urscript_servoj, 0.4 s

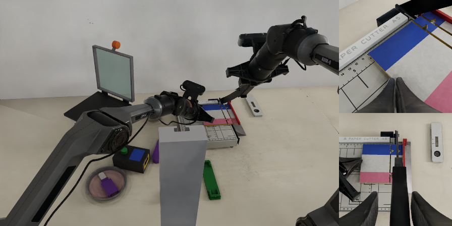R joints 6 87 -74 -1 46 6, 405 -263 202, 56 3 -83, 1 -100 -2, 34. L joints -44 150 -125 -1 19 3, 507 -150 14, 57 -51 -65, -67 -74 -1, 0. Camera -227 20 603, 78 -7 -62, -9 -100 0
servoj([0.1068, 1.5100, -1.2874, -0.0239, 0.7950, 0.0985]) # right
rq_move(168) # right
servoj([-0.7647, 2.6238, -2.1863, -0.0247, 0.3384, 0.0448]) # left
rq_move(255) # left

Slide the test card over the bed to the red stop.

servoj([0.1037, 1.5240, -1.2746, -0.0303, 0.8460, 0.0932]) # right
rq_move(167) # right
servoj([-0.7645, 2.5930, -2.1431, -0.0263, 0.3533, 0.0324]) # left
